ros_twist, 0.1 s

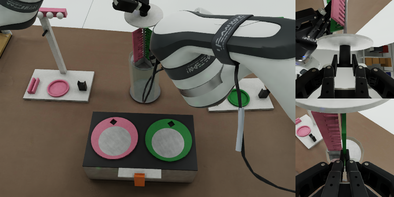R 572 26 233, 56 58 -59, 71 -70 0, 5. L 598 58 365, 21 -79 -58, 97 26 0, 31. Camera 36 4 733, 59 4 -81, 9 -100 1

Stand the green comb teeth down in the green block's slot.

right_twist: {linear: {x: -0.008, y: -0.003, z: 0.077}, angular: {x: 0.00, y: -0.02, z: 0.02}}
right_gripper: {position: 0.000}
left_twist: {linear: {x: 0.000, y: 0.000, z: 0.000}, angular: {x: 0.00, y: 0.00, z: 0.00}}
left_gripper: {position: 0.000}
